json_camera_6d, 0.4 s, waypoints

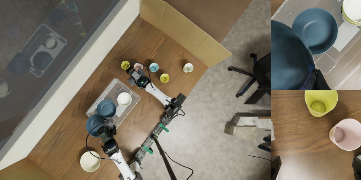R -8 -116 1285, -25 -29 92, 70 -71 -4, 93. L -197 251 1181, -19 -40 89, 98 -5 19, 3. Camera 1443, 0 -7 -100
{"right": {"position": [-0.008, -0.116, 1.285], "rotation": [-0.666, -0.642, -0.380, 0.704, -0.709, -0.035], "gripper": 0.093}, "left": {"position": [-0.197, 0.251, 1.181], "rotation": [0.032, -0.913, -0.406, 0.981, -0.049, 0.189], "gripper": 0.003}}

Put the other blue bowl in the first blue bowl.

{"right": {"position": [0.020, -0.183, 1.306], "rotation": [-0.613, -0.663, -0.430, 0.721, -0.692, 0.039], "gripper": 0.093}, "left": {"position": [-0.187, 0.181, 1.190], "rotation": [-0.157, -0.900, -0.407, 0.932, -0.272, 0.242], "gripper": 0.000}}
